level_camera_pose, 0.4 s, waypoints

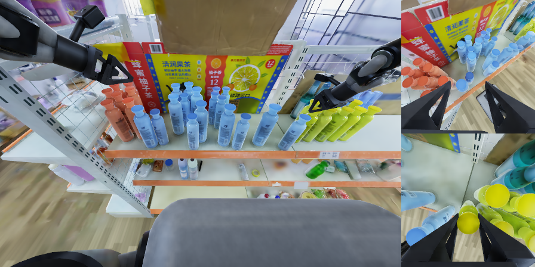R 485 319 449, -12 94 33, 96 2 29, 38. L -226 150 375, 44 64 63, 82 0 -58, 69. Base. Camera 494, 0 72 69, 100 0 0
R621580362488594533596502529038 L444538344544564563582500442069 B500500500

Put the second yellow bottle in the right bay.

R622580363489593535596501528000 L443538344544564563582500442070
